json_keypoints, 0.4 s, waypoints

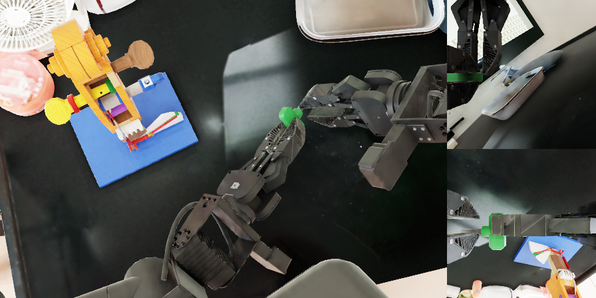R 313 -215 172, 43 44 -79, 78 27 57, 20. L 293 -173 167, 46 -86 -23, 42 44 -80, 12. Camera 190 1 928, 16 -8 -98, -46 -89 0
{"right": {"points": [261.9, -267.6, 267.1, 297.6, -220.2, 160.9, 328.4, -209.4, 183.5]}, "left": {"points": [237.8, -70.4, 194.6, 299.6, -166.2, 154.1, 286.3, -180.3, 179.6]}}

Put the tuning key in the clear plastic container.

{"right": {"points": [265.5, -265.3, 262.0, 308.9, -215.2, 161.5, 324.4, -209.7, 172.9]}, "left": {"points": [237.4, -70.5, 194.4, 296.9, -169.0, 158.8, 288.5, -177.7, 174.7]}}
